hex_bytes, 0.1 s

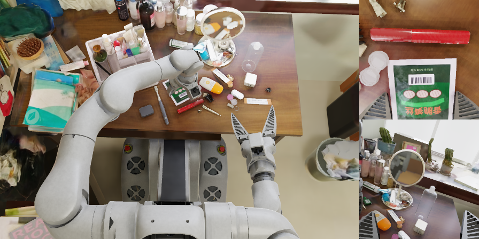R 254 1031 378, 2 34 94, 95 -30 9, 119. L 18 1290 582, -8 98 15, -87 0 -49, 93. Camera 1306, 1 95 32, 100 -1 0

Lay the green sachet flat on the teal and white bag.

80080080080080080002480680F7F97EB8057F6440
